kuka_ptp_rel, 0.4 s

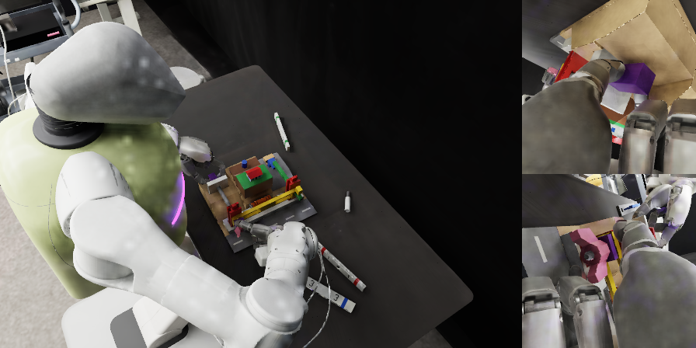R joints 78 -56 -24 95 -25 28 -19, 287 -119 68, -64 71 -29, -41 1 91, 57, tips -48 -59 203, -44 -125 202, -20 -74 103, 1 -77 96, 20 -84 87. L joints -14 -47 61 127 -133 8 -23, 292 80 70, 16 -48 -86, 99 10 12, 19, tips -43 79 197, -42 108 198, -20 74 102, 0 76 96, 18 82 86. Camera 68 -598 1023, 30 52 -80, 86 -50 0

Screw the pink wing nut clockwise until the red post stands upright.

R: PTP_REL {A1 -0.65, A2 -6.62, A3 -0.14, A4 9.84, A5 -15.19, A6 -13.12, A7 7.01}
R: GRIP(61.9)
L: GRIP(0.0)
